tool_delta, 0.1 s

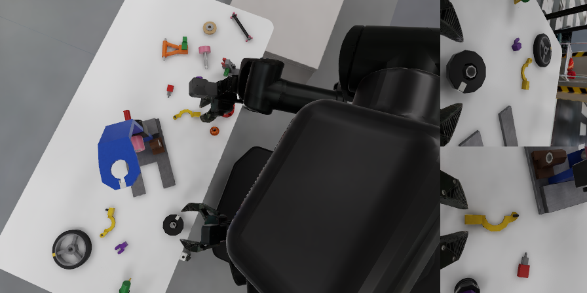R -63 918 290, -50 87 -1, -2 0 100, 33. L -132 911 -95, -86 51 2, 2 -1 100, 85. Camera 958, 0 98 18, 100 0 0

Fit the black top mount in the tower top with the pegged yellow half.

R501499512500500500499 L499499511500500500501
